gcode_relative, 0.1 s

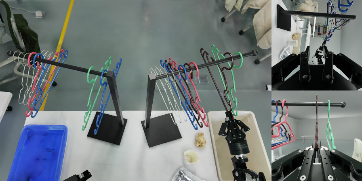R 478 -408 435, 94 20 28, 21 -98 -1, 6. L 238 191 337, 58 -82 -5, 9 0 100, 39. Camera 159 -25 1223, 48 2 -88, 2 -100 -1

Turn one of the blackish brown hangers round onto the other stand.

T1 G91 G1 X1.2 Y0.2 Z-3.3 A0.0 B0.0 C0.0 S0.0
T2 G91 G1 X0.0 Y0.0 Z0.0 A0.0 B0.0 C0.0 S40.5
